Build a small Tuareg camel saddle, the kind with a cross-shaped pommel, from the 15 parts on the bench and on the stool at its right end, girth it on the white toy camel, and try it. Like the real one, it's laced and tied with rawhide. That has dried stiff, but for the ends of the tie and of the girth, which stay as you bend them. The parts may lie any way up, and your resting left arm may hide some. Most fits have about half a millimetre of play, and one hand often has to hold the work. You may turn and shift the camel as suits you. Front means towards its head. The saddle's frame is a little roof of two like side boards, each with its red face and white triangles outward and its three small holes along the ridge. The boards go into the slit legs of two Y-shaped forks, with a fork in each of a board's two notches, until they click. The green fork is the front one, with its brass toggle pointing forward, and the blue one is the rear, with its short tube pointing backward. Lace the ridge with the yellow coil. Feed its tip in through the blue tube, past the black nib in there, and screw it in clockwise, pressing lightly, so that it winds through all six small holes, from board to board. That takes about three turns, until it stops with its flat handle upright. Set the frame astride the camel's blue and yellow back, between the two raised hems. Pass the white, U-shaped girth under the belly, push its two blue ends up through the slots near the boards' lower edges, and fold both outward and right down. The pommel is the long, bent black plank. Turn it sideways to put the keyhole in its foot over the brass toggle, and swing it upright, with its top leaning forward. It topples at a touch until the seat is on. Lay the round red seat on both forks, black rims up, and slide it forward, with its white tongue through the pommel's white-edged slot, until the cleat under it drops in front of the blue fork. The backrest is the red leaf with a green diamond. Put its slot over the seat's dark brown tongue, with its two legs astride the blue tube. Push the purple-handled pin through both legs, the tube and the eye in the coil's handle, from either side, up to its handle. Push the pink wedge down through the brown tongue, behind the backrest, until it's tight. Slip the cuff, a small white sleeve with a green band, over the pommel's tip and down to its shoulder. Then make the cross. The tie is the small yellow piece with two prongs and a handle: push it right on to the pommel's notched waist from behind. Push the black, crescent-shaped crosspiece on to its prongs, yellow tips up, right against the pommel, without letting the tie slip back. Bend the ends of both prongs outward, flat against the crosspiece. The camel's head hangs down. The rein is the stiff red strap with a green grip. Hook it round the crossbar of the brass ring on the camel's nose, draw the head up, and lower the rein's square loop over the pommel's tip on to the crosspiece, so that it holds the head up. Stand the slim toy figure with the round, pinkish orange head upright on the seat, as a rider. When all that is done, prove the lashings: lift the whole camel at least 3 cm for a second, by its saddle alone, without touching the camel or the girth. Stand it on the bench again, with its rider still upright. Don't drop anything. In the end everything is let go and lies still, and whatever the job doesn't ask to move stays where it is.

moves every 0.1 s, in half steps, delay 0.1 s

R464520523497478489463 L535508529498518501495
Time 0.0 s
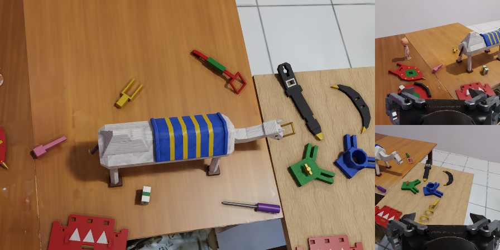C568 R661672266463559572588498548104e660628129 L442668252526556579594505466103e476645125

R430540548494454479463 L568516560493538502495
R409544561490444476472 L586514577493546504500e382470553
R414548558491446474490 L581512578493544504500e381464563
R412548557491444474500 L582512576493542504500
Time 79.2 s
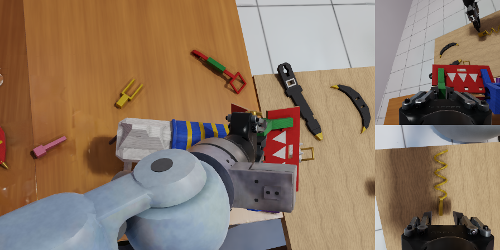C568 R642709302466594495406466501041e675573244 L551645306553568552510556417014e433587225

R490542499500498500480
R488544499500498500486
R489534501e468504532
R493520504e466490532
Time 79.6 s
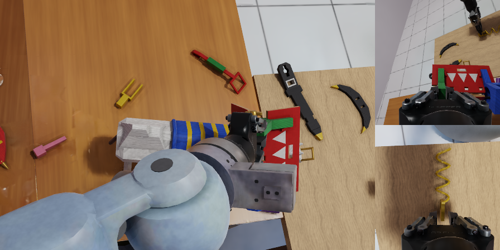C568 R639716302465593495406465500022e672575247 L551645306553568552510556417014e433587225

R502512501
R508504502501500498478
R501500502502500499478
R499500502502500501488
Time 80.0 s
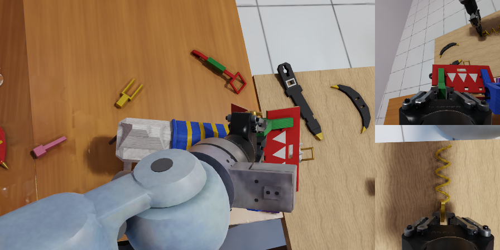C568 R640717302466594495406466500010e669574250 L551645306553568552510556417014e433587225

R500500500500500500495
R504500501500502500495
R502500501500500500495
R500486500
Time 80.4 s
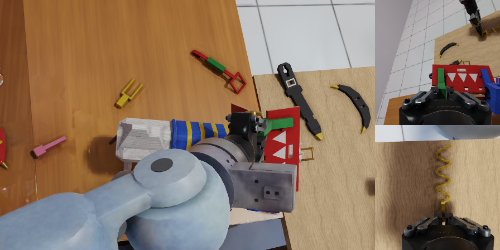C568 R640717302466594495406466500007e669573250 L551645306553568552510556417014e433587225

R500474500
R499448502e493450496
R498430499e492434493
R498450501
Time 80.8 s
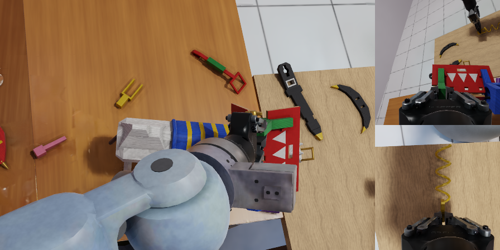C568 R640708302466594495406466500007e669568249 L551645306553568552510556417014e433587225

R496482499
R500502494
hold
hold
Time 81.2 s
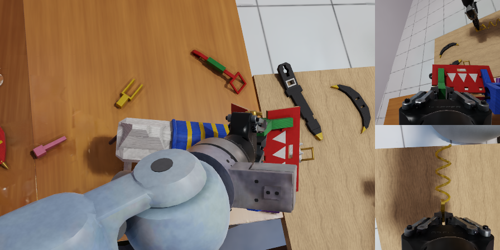C568 R640706302466594495406466499007e670564247 L551645306553568552510556417014e431589221

R471474527509508511495 L484488499508486479490
R442446554520516523495 L466474501514470458490
R430430569527520529495 L454488486516464453490
R428430566528518531495 L466494482517464455490
R428432566528518533495e522498475 L471504479517464457490
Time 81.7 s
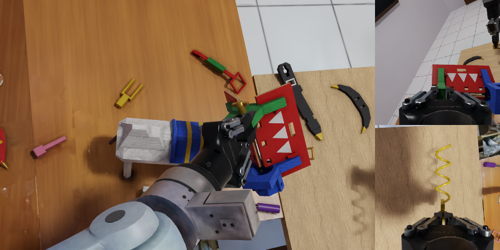C568 R629697312452587513413451504007e673563243 L545639308555544571542559431014e426595211

R428430568527518535495e518506480 L472506481519464458490
R432432568526518533495 L471518485517462457490
R435434566527518535495 L471526492514460458490
R431434565527518535495 L472528502512460460490
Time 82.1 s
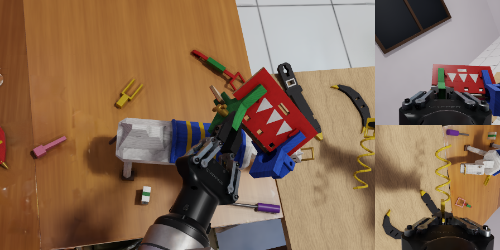C568 R613681329435565539430429502007e678565239 L537637307538511592579547461014e428608206

R435436566527518535495 L467530511512458460490
R433434566527518535495e508546502 L463530527508456459490e559608519
R435438566525520535495e502552509 L461532541504456457490e569610514
R435436566527520537495 L451526559500456456490
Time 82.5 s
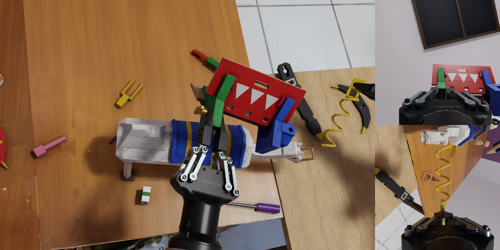C568 R600668344429538559450414496007e678573240 L530641312509496600597521492014e439626211

R430436567527520537495 L446528572494456457490
R432440568525520535495 L441522587489456459490e583580516
R432440568526520533495 L439518595487456461490e590580514
R434440568526522533495e458572538 L439518588483462466490
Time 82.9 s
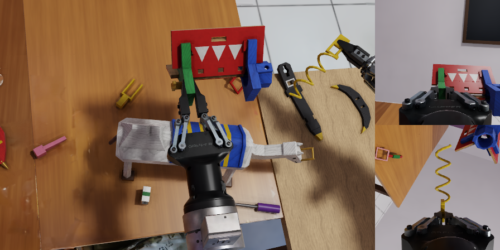C568 R587654358433507574472405484007e672584247 L519646328478506597597492522014e454641216

R434440568526524533495e449580539 L445514582483470472490
R439442565524524530495 L457502569487478480490e561530520
R440446562523522528495 L467498557489484486490e561532512
R456456550519518520495 L481508528494490492490
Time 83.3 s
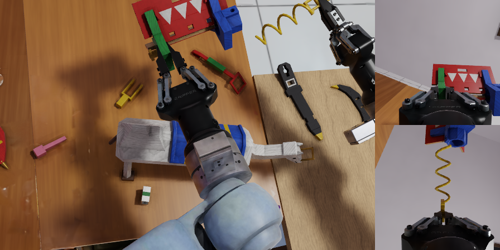C568 R573642371448480583489405470007e662597255 L511647342464521591590480539014e465648220

R468468538513514514495 L491506510
R489484522507508506495
R495492509e494514500 Le507508492
R505498504 Le507508492
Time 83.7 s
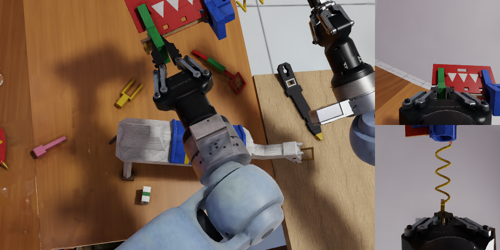C568 R569638376454473584493406466007e654603258 L509648343462521590589480542014e469650220

R505496504
R504496501
hold
hold
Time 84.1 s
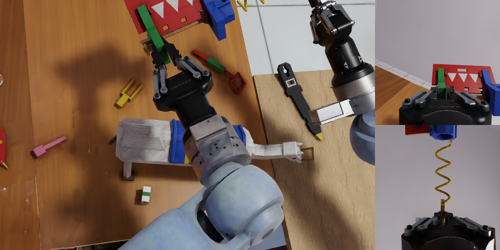C568 R569638376454473585492406466007e655604258 L510648343463522590589479542014e470650219

hold
hold
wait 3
R496504499501500502495
R493506496503500503495
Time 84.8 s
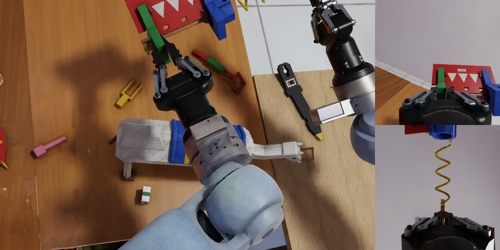C568 R569637376455472584493407465007e654604258 L510648343463522590589480541014e470651219

R491510495503500503495
R490508497503500503495 Le517518484
R492506498503502503495 Le521522479
R490504497 L499506498
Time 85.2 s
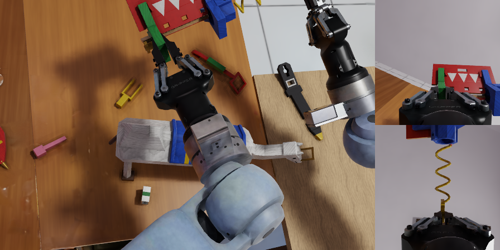C568 R568639375455469584495407462007e653607258 L510648343463522590589479541014e471652218

R488504497
R488502497
R489504495 Le522520483
R489504495 Le525522480
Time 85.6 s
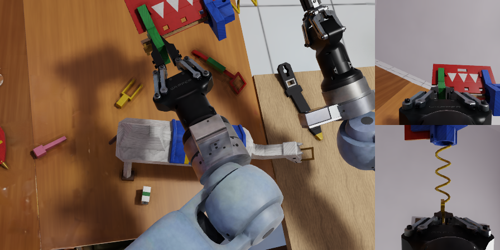C568 R566639375456468584494408462007e651608258 L509647344463521590589480541014e473653217

R487502494 L501506498
R487502494
R485502494
R487504494
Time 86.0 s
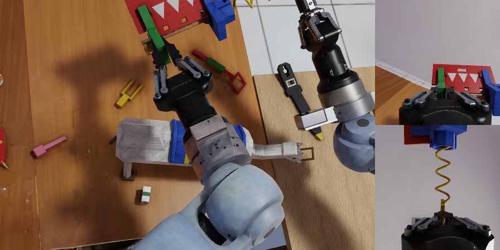C568 R564639374456468584494408462007e651608259 L509648343463522590589479542014e475656215

R485504494 Le519514485
R488502497 Le519516485
R488502497
R489504495
